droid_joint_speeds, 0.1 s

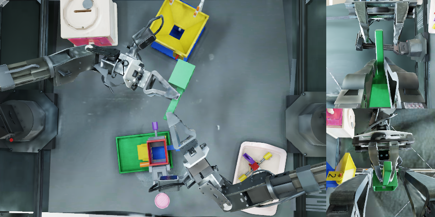R joints 26 11 20 -94 80 29, 15 -5 283, 80 60 -4, 1 5 100, 38. L joints 28 5 32 -118 61 47, 63 -12 285, -40 -92 6, 2 -7 -100, 11. Camera 6 -4 876, 5 3 -100, 1 -100 -3

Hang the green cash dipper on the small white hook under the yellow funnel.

[0.00, 0.01, -0.01, 0.00, 0.00, 0.01, 0.38, 0.00, 0.00, 0.00, 0.00, 0.00, 0.00, 1.00]
